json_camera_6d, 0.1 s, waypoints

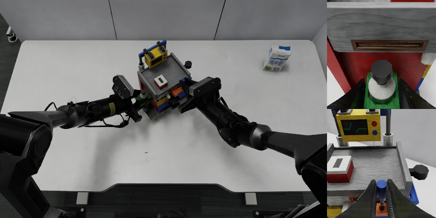R 64 -79 769, -55 -61 57, 82 -51 25, 10. L -64 -38 842, 72 -23 66, 56 75 -35, 32. Camera 840, 0 -43 -90
{"right": {"position": [0.064, -0.079, 0.769], "rotation": [-0.138, -0.601, -0.787, 0.824, -0.511, 0.246], "gripper": 0.010}, "left": {"position": [-0.064, -0.038, 0.842], "rotation": [0.409, -0.622, -0.668, 0.565, 0.747, -0.350], "gripper": 0.032}}

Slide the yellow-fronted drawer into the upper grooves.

{"right": {"position": [0.064, -0.082, 0.764], "rotation": [-0.143, -0.615, -0.776, 0.827, -0.505, 0.248], "gripper": 0.000}, "left": {"position": [-0.063, -0.037, 0.841], "rotation": [0.413, -0.617, -0.670, 0.565, 0.751, -0.343], "gripper": 0.000}}
